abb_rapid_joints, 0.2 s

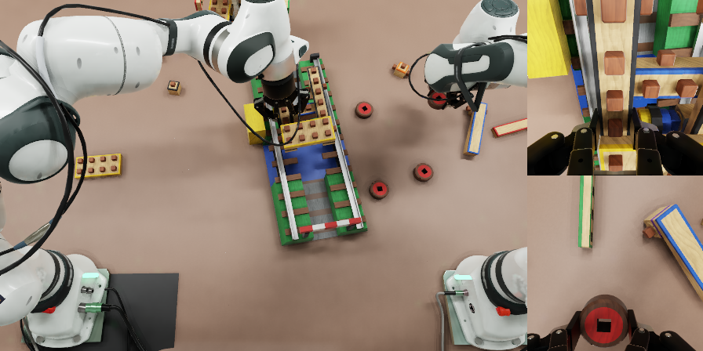R joints -128 -14 137 -137 12 147 54, 495 -464 83, 1 -7 -100, -80 -59 3, 52. L joints -39 31 -13 -95 -11 124 -51, 388 -29 152, -22 -17 -96, 13 -98 14, 32. Camera -93 19 1035, 35 1 -94, 0 -100 -1
T_ROB_R: MoveAbsJ [-127.6,-14.2,137.1,-137.3,11.9,147.1,54.2], vmax, fine, tool0;
T_ROB_R: g_MoveTo 51.8;
T_ROB_L: MoveAbsJ [-39.4,31.3,-13.4,-94.9,-10.6,124.1,-51.5], vmax, fine, tool0;
T_ROB_L: g_MoveTo 31.8;

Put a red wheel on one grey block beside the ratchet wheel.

T_ROB_R: MoveAbsJ [-123.2,-4.3,133.5,-137.7,3.7,141.0,61.4], vmax, fine, tool0;
T_ROB_R: g_MoveTo 11.8;
T_ROB_L: MoveAbsJ [-33.5,21.8,-15.4,-109.9,-17.2,136.0,-41.0], vmax, fine, tool0;
T_ROB_L: g_MoveTo 0.4;
